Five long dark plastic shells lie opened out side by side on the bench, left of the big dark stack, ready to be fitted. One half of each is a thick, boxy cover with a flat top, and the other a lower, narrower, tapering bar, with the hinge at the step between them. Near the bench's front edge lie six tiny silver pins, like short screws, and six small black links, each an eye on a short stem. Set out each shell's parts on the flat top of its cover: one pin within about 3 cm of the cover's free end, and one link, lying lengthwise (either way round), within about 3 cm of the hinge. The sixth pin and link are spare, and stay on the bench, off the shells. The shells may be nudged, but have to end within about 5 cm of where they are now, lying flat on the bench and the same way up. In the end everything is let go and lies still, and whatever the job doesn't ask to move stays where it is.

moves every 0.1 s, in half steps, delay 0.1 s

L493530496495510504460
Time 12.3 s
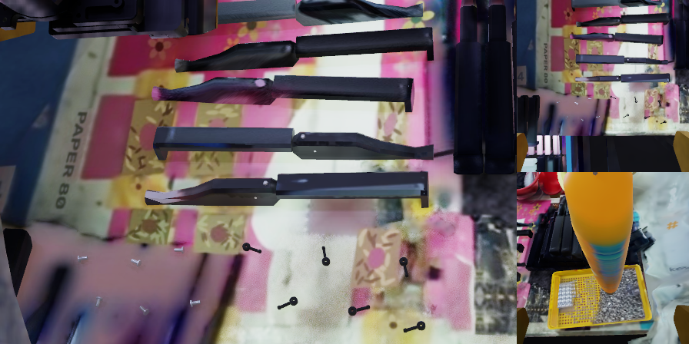C554 R560600320510557582599502486093 L459606356505588548599500488093

L485558492490518507460
L483562492490520509460
L481558493496524509477
L480556495501526510487
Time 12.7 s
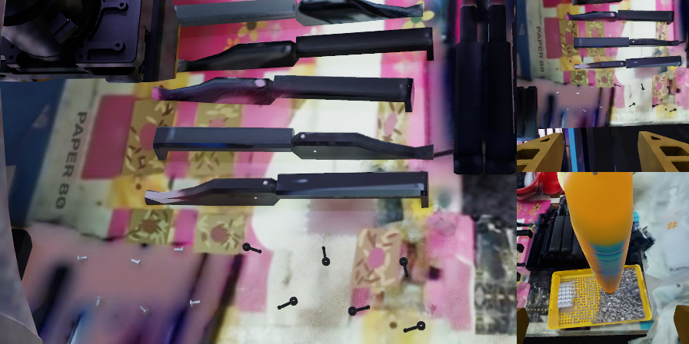C554 R560600320510557582599502486093 L457617353505592538598502482034

L477566492500528508500
L486540496504524505500
L487538499505524505500
L487544498506526507500
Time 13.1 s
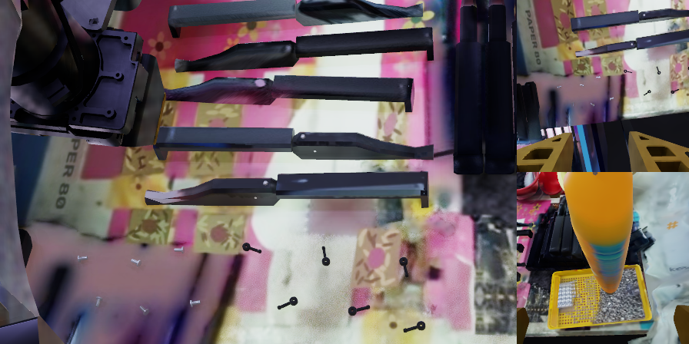C554 R560600320510557582599502486093 L453627351505594533596504473032

L481564491500528508500
L486544496502524506500
L485542500504524505500
L484552501502526506500
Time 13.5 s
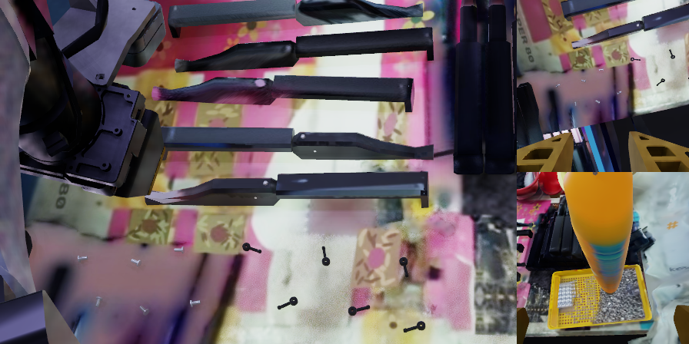C554 R560600320510557582599502486093 L450638349505595530592507463032

L479574493496528507500
L486552496497522505500
L486554502498522507500
L484564502496524507500
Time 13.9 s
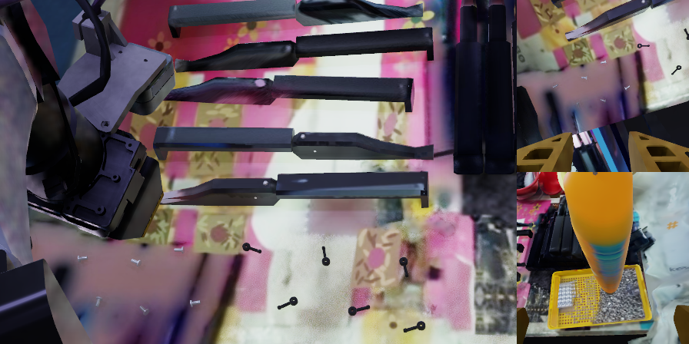C554 R560600320510557582599502486093 L447647347505596526589508454032

L480586495492526509500
L482566495491520507500
L483558499495520510500
L485552504496520509500
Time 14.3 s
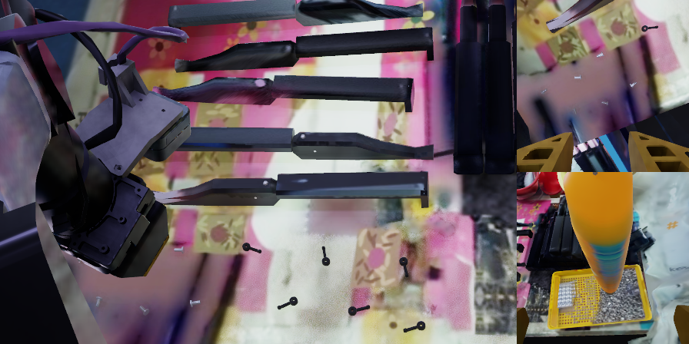C554 R560600320510557582599502486093 L445658346505598522583508444032

L487560498494520508500
L488558495491518507500
L489546497494514508500
L489536497496514507500
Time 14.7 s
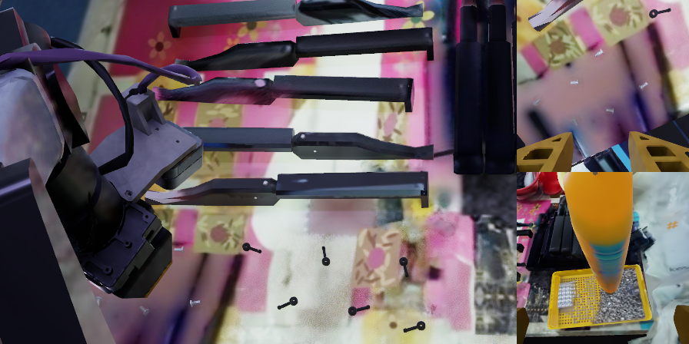C554 R560600320510557582599502486093 L444667346503598518578509438032

L493532496493514506500
L494528493493514506500
L496528493491514505500
L499526490491514505500
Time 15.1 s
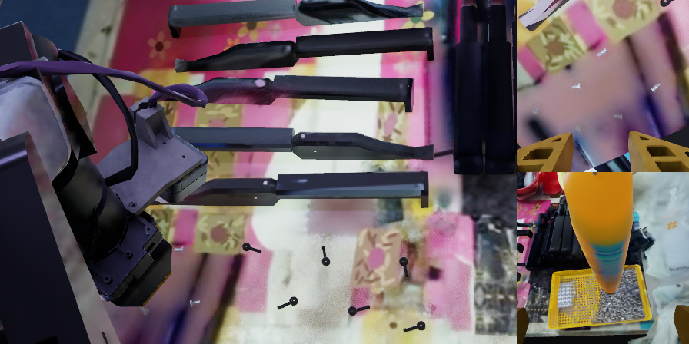C554 R560600320510557582599502486093 L442670346501598517574511434032

L499528490489514505500
L501524487491512505500
L501520487490510503500
L505514488492508502500
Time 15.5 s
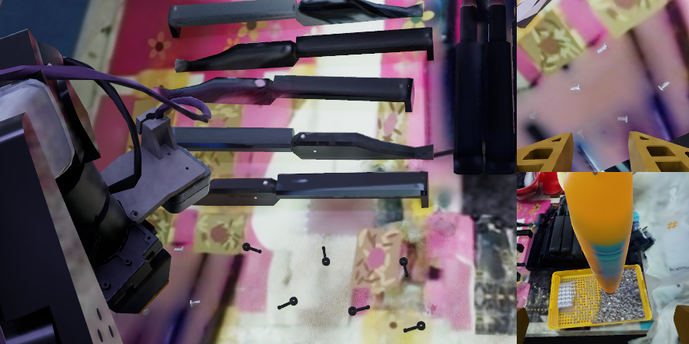C554 R560600320510557582599502486093 L441673346500599516572511431032

L505510490494506500500
L505508490494506500500
L505508488494506500500
L507508488494504500500
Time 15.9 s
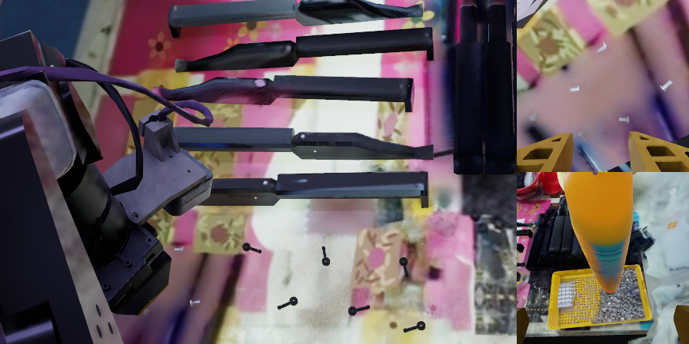C554 R560600320510557582599502486093 L441673346499599515570511430032

L505508488494504500500
L505506488494502500500
L502504493
L502502493
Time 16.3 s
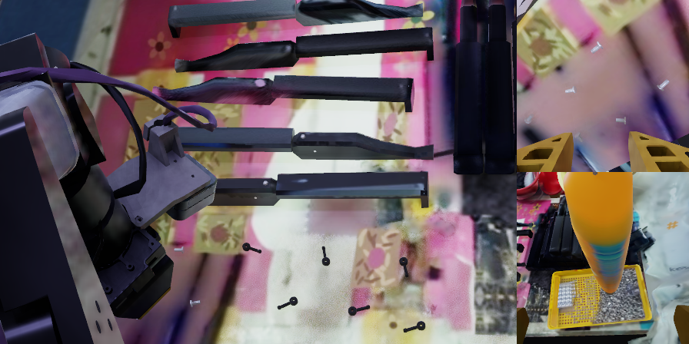C554 R560600320510557582599502486093 L441674346499599514569511429032

L503502495
L501500496
L501500496
L501500496
L501500496
L501500496
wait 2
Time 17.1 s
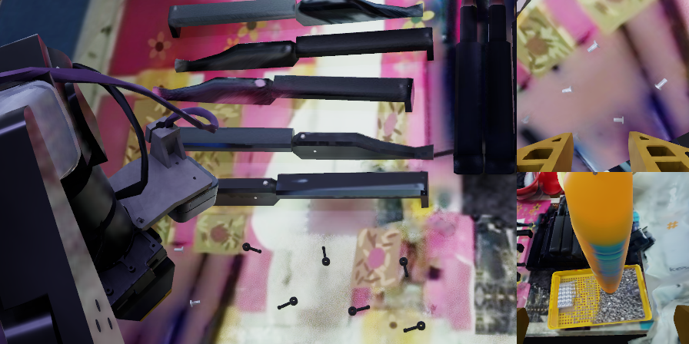C554 R560600320510557582599502486093 L441674345499599513569510428032

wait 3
L502510499498500499500
L502520499495500497500
L504534491489500497500
L504544486482500497500
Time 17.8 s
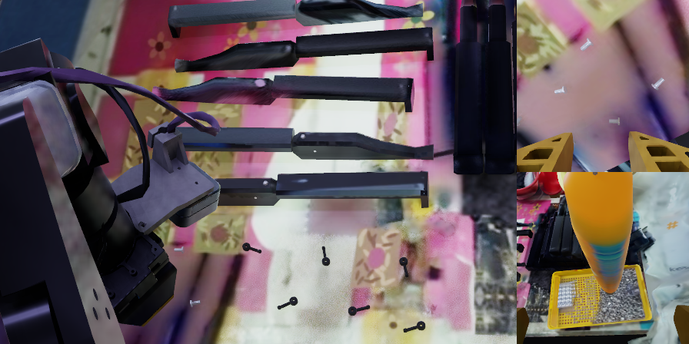C554 R560600320510557582599502486093 L442677344501600509569506428032

L503538489485500498500
L502528493489500499500
L499510502
L499506504
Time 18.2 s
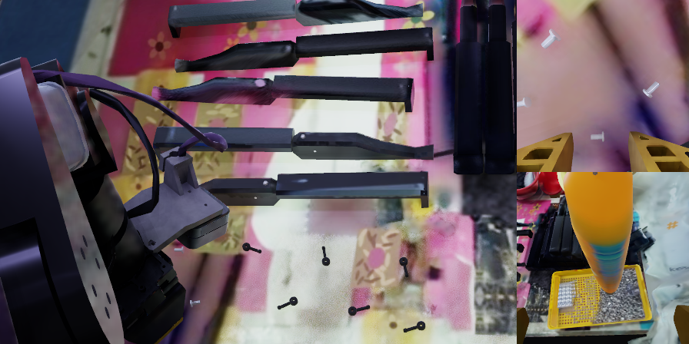C554 R560600320510557582599502486093 L442681341502600501569499428032

L499506504
L499506504
L499506504
L499506504
L499506504
L499506504
L499506504500500500495
L499506504500500500495
L499506504500500500494
L501506502500500500494
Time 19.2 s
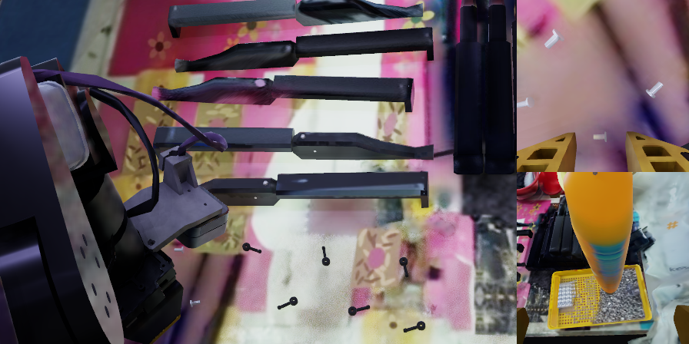C554 R560600320510557582599502486093 L442681341501600501569500428027

L501506502500500500494
L501506502500500500494
L501506502500500500494
L501506502500500500494
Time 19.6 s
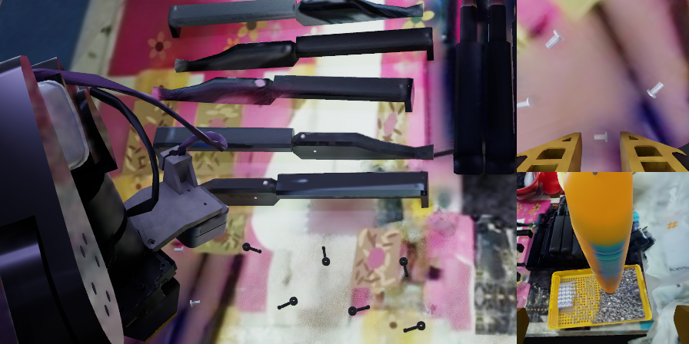C554 R560600320510557582599502486093 L442681342501600501569500428019

L501506502500500500494
L501506502500500500494
L501506502500500500495
L500506500499498498495
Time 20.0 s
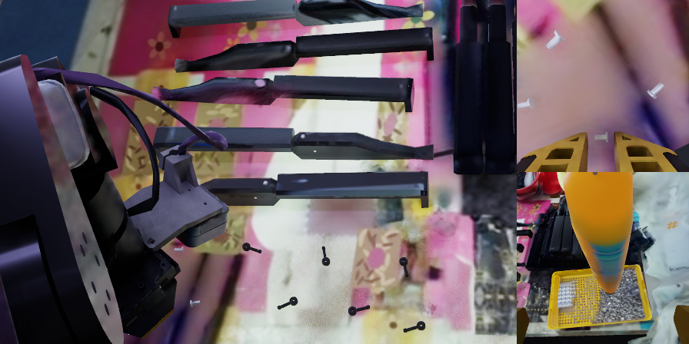C554 R560600320510557582599502486093 L442681342501600501569500427011

L500506500500498500495
L502506499500500500495
L502506499499498498495
L502506499499498498495
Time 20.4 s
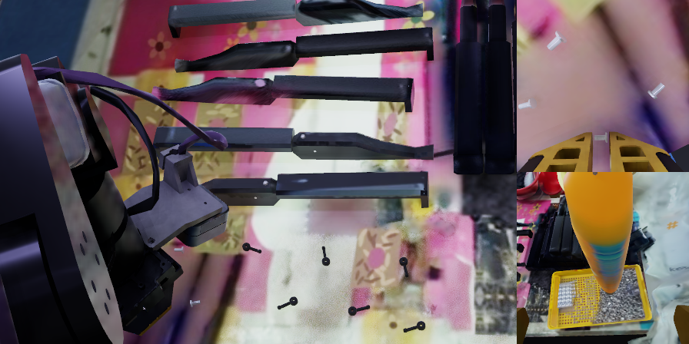C554 R560600320510557582599502486093 L442681342501600501569500427006

L502506499499498498495
L502480499499498498507
L502454499
L524438518499512498500
L546422543502526499500
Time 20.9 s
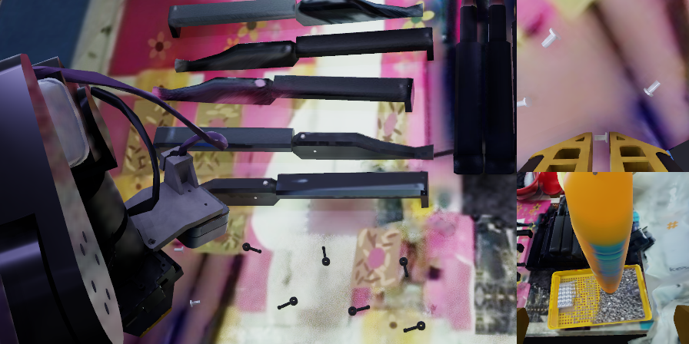C554 R560600320510557582599502486093 L443680341502600499568498427007

L561426562506532500500
L565440560504530499500
L562458551499526498500
L542470530498516499500
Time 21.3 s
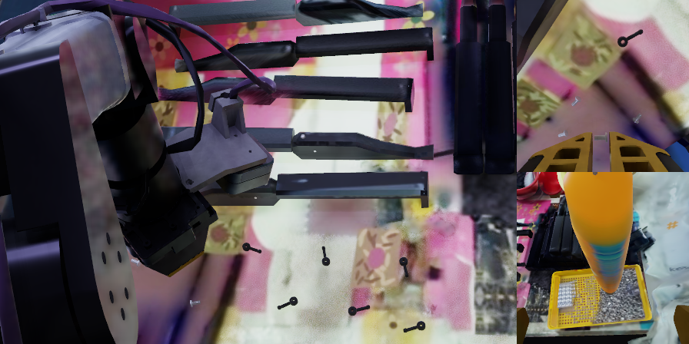C554 R560600320510557582599502486093 L453672352501600501553500415007

L543470534499516498500
L547466541499520498500
L561464560501524498500
L548468545502518499500
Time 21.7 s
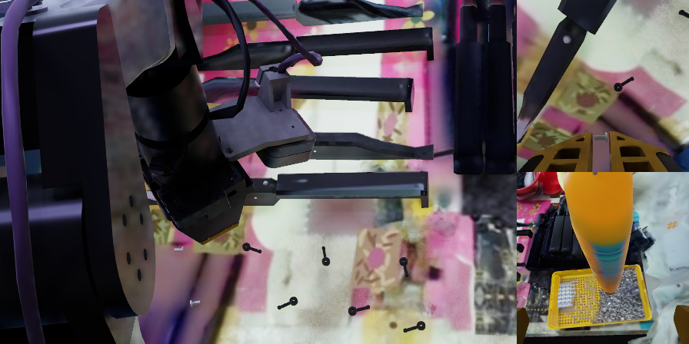C554 R560600320510557582599502486093 L461671359501600500544499410007

L546470539501518498500
L549470540499520498500
L560470556499526498500
L548472543501520498500
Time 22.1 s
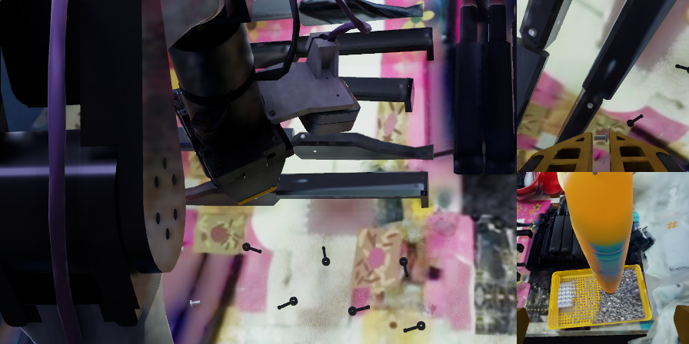C554 R560600320510557582599502486093 L469671367501600500534499406007

L546472537501522498500
L548472538499522498500
L561472553499528498500
L549474540501522498500
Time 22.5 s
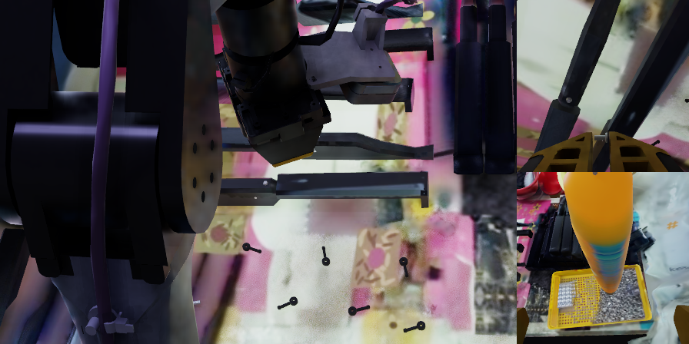C554 R560600320510557582599502486093 L477670375501600500523500403007

L547474534499524498500
L543474534498524499500
L550474544499528498500
L539478528499522498500
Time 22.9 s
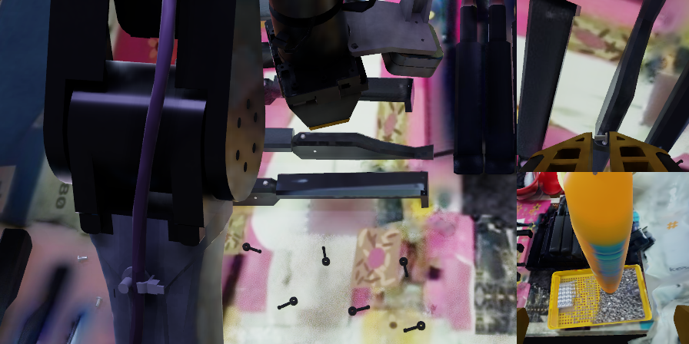C554 R560600320510557582599502486093 L485670383502600501511501401007

L532478516498522499500
L525478514496522499500
L524478520498522499500
L523480516498522499500
